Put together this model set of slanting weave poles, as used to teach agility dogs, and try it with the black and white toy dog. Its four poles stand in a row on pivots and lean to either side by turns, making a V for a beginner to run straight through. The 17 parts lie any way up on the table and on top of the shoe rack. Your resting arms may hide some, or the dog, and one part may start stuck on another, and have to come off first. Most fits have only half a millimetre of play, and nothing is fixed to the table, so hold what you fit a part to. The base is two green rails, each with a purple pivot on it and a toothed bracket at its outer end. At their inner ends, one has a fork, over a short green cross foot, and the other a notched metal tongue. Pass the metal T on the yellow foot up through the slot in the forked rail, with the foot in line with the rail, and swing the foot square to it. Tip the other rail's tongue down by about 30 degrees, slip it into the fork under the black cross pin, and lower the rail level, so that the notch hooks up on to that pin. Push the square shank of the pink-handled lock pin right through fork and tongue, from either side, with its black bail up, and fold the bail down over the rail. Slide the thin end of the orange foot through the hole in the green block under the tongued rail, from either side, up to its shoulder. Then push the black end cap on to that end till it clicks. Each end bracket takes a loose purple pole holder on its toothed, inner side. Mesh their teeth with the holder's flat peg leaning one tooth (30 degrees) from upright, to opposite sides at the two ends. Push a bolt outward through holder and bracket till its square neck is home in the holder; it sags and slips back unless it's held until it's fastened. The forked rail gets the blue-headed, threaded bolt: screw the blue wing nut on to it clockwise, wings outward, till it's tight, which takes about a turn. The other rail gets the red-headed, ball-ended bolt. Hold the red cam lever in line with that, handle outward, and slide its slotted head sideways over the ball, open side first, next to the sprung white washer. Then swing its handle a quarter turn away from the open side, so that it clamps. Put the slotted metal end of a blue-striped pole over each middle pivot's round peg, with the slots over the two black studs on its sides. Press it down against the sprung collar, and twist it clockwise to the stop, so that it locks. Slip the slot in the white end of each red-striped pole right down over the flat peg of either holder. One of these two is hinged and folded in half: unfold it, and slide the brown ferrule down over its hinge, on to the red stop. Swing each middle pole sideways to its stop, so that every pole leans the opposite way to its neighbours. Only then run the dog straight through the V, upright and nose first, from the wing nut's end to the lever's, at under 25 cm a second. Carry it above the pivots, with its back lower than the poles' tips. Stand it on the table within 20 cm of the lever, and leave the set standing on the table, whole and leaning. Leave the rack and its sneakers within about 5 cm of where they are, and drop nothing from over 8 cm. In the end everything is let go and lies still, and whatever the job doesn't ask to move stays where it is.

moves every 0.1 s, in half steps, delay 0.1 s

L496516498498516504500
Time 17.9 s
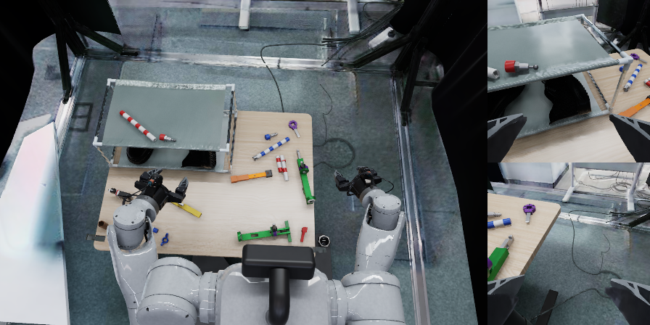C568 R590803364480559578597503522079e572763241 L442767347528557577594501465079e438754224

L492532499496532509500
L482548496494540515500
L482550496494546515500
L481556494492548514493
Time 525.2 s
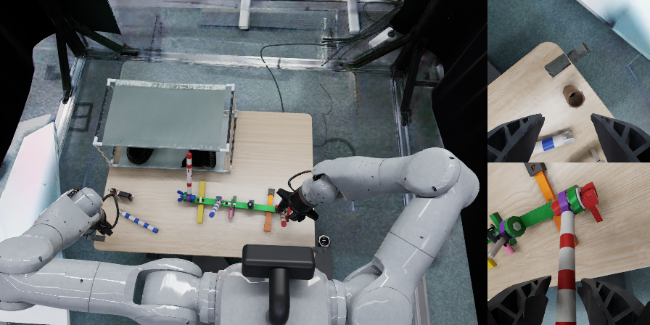C568 R528792318462591486580525446030e595670307 L375807317485598512421481558044e391678264

L502506481534454491500e508470497
L502506481534452491500e505478502
L503508477533452490500
L506510476533452490500
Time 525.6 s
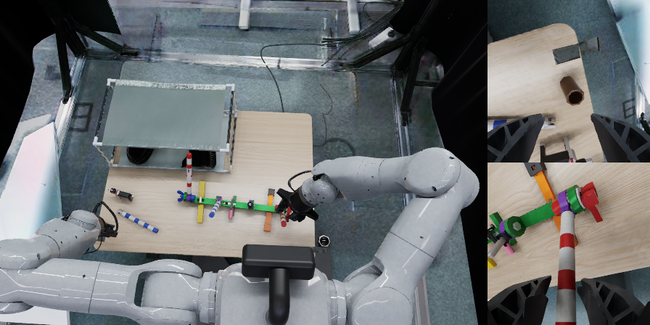C568 R528792318462591486580525446030e595670307 L375808315484593533405476521044e391674262

L504508480533454490500
L508508482531456489500
L505506485528460490500e497516507
L506508485527462492500e497520512
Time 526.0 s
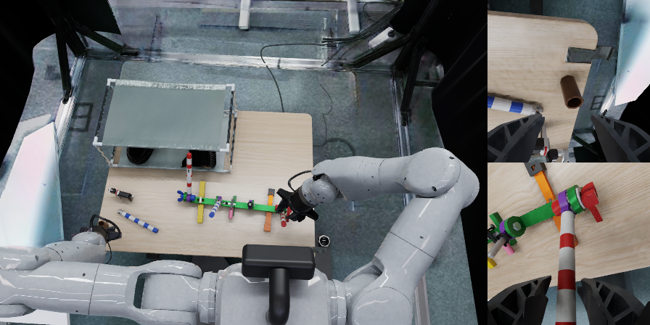C568 R528792318462591486580525446030e595670307 L375808314477584549403482484044e390677261

L505510485525464493500
L509510484524464491500
L504510486524466491500
L504514491523468493500
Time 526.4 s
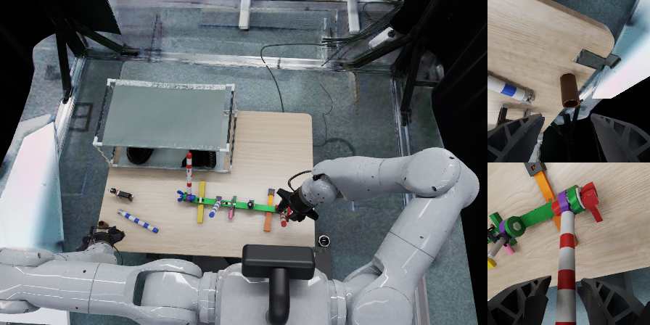C568 R528792318462591486580525446030e595670307 L376809312467575557410493457044e389683261

L498526499515478496500
L491534505510486498500
L489520504504494500500
L495506502
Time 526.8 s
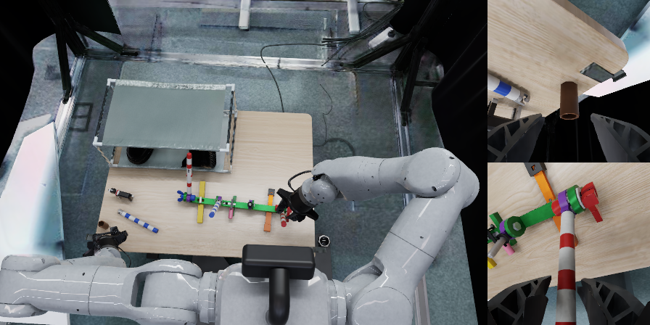C568 R528792318462591486580525446030e595670307 L375814312462571559415499447044e389690259

L497498503
hold
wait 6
L491516511
L484528521
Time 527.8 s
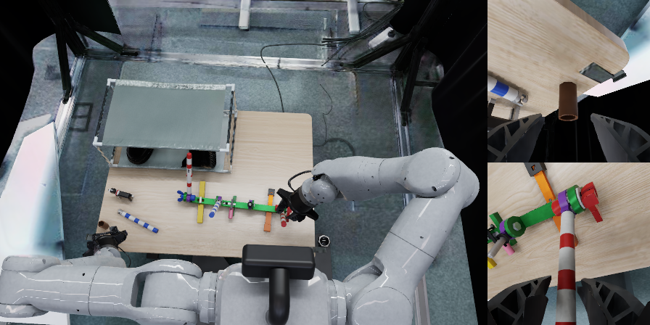C568 R528792318462591486580525446030e595670307 L374815313462571559415499447044e389692259

L482526525
L484520521
L488518519503500499500
L491516516
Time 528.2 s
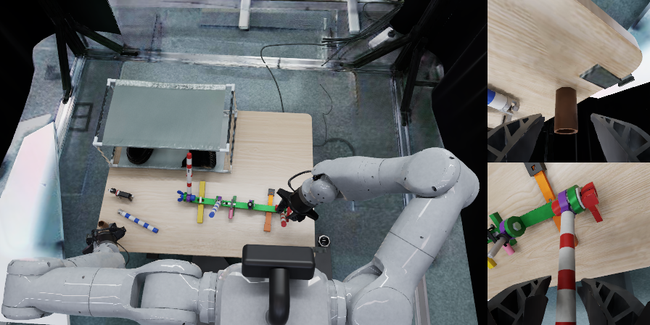C568 R528792318462591486580525446030e595670307 L371820317462571560415499447044e389697258

L493512510
L494510508
L495508507
L497508507
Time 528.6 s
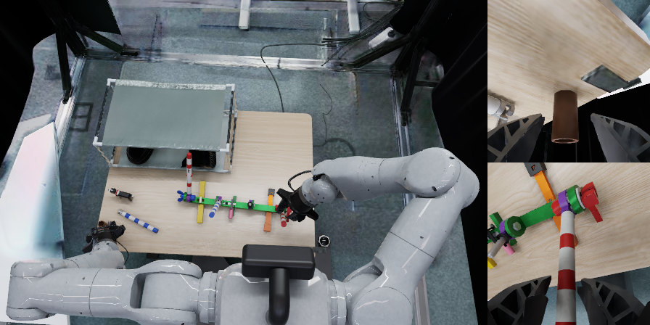C568 R528792318462591486580525446030e595670307 L370822319462571560415500447044e389699258

L497508507
L496510509
L498506505
L500502504
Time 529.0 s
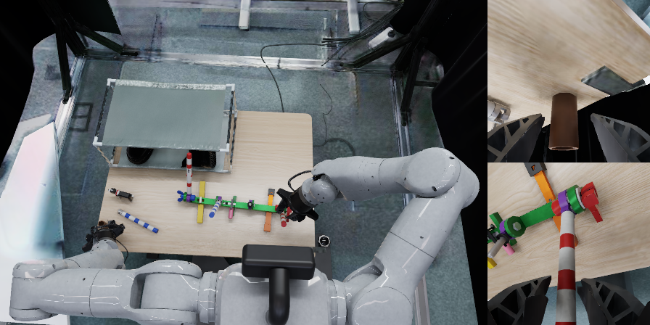C568 R528792318462591486580525446030e595670307 L369823320462571560415500447044e389701258

hold
hold
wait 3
L500500500500500500466
L501500498500500500466
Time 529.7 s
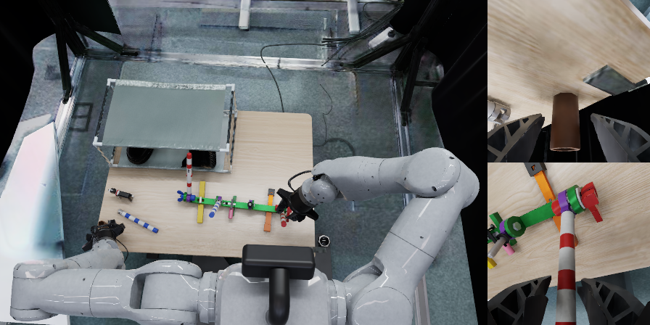C568 R528792318462591486580525446030e595670307 L369823320462571560415500447032e389701258

L501500498500500500479
L501500498500500500488
L500500500500500500488
L500500500500500500488
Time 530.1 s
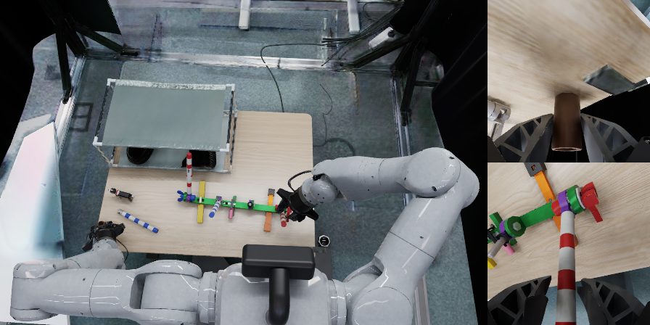C568 R528792318462591486580525446030e596669306 L369823320462571560415500447023e389700258

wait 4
R507484503 L501484498
R515468505 L501466498
R520452509 L502452501
R522448510 L504450500
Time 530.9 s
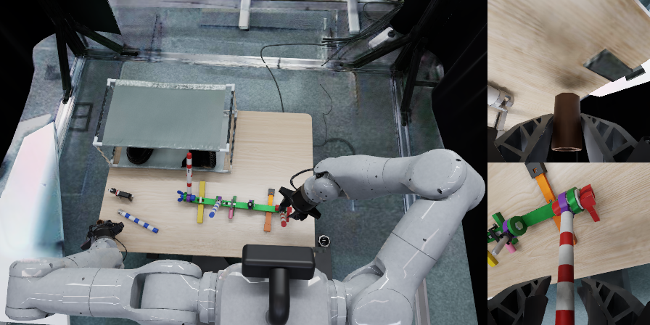C568 R530787318462591485580525446030e598667304 L369818321462571560415500447023e389695259

R502444520501502507500 L525450513494506499490
R484444528499502513500 L543450526490512498490
R442456542495500526500e492508509 L569444547491516496490
R411466555493500536500 L578444556488518497490
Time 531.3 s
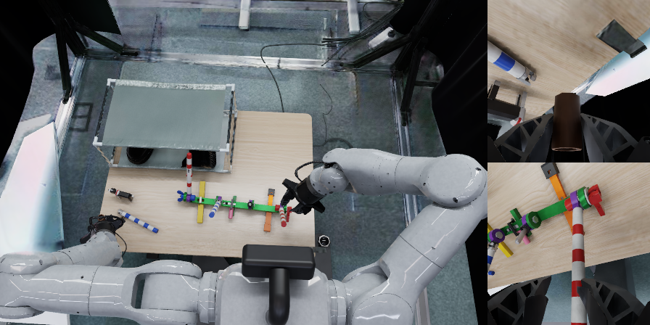C568 R526776323452586484577532445030e599665302 L376808325467575557412497453023e389685261

R401478553491498535500 L587444562486520496490e510448526
R405482548492498534500 L586442564486520496490e513450530
R411482544493500532500 L587446560485522495490
R416484542491500531500 L587444560485520495490
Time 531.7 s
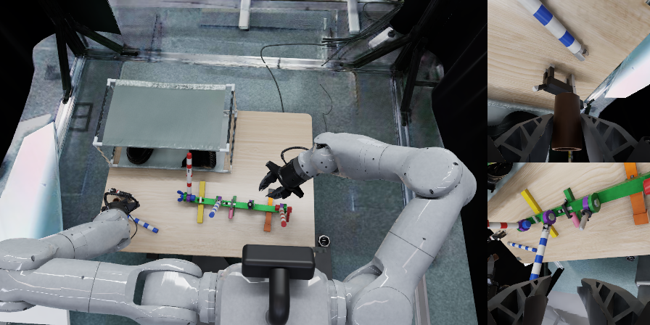C568 R507771333433571479568547443030e593672308 L394797336477582552406495466023e391677263

R419484541492500529500 L584440563486520496490
R421486540492500529500 L585440565488520497490
R426484535492498527500e473568523 L585440565488518497490e501508518
R428486534493500525500e472572518 L588440564489518495490e500520526
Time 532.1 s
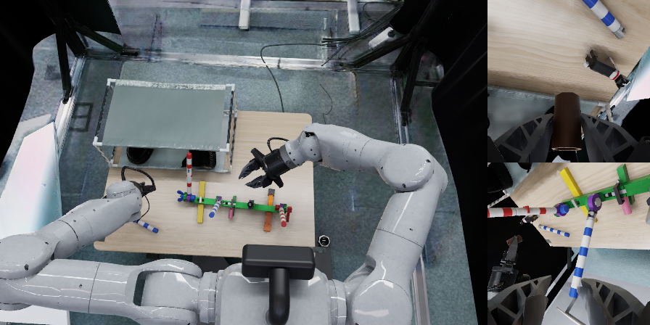C568 R492767341420555474558556441030e586683314 L410787347485588544402493480023e391677266

R437486529494502524500 L585442561486522496490
R448492523496500520500 L583446560487520494490
R470496513498500510500 L578446562489516495490
R489500504 L573452554487518499490
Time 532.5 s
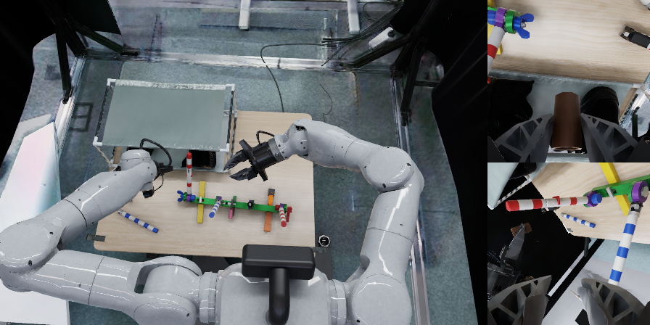C568 R482765346414543473550562439030e582692316 L427775358494593536400496494023e394676275

Re512522497 L566458549487518499490
Re515526496 L562460547488516497490
L561462546490514498490
L559466545489514500490
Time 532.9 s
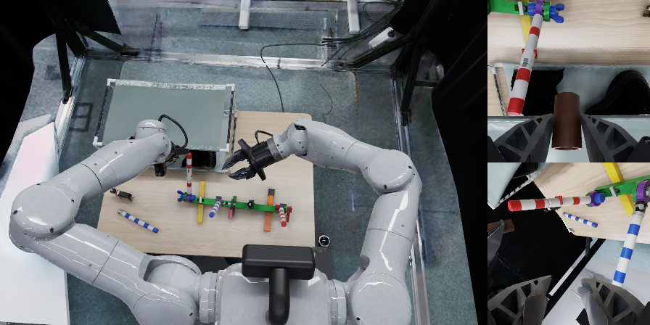C568 R482765346414543473550562439030e583695316 L440767367499596528400497506023e404666289

L559480539489512500490
L560492537492510499490e545500552
Re508518497 L544518519494506499490e527514538
Re509522495 L530536507
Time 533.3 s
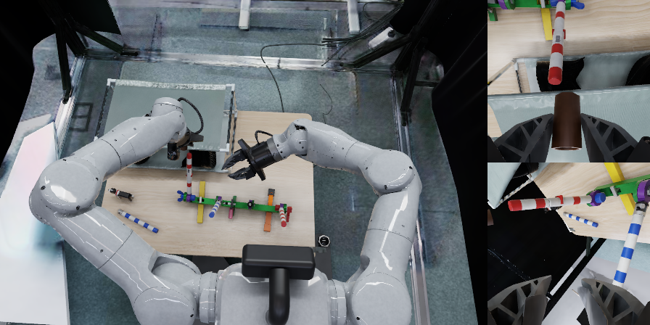C568 R482765346414544473550562439030e583696316 L451765374501597522401498513023e412663299

L514528497
L505510498
hold
hold
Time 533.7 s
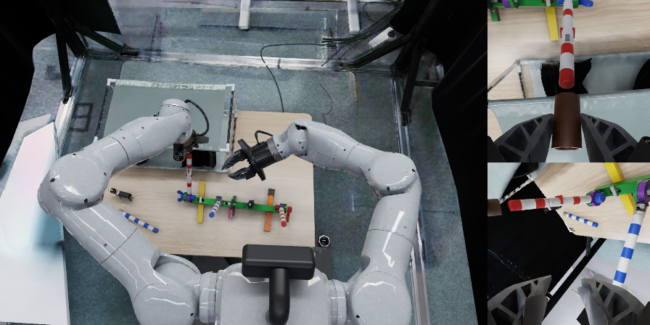C568 R482765346414543473550562439030e585698315 L453769373501598522401498513023e414665302

L501504498
L502508496
L502508495
L501508494
L499510493
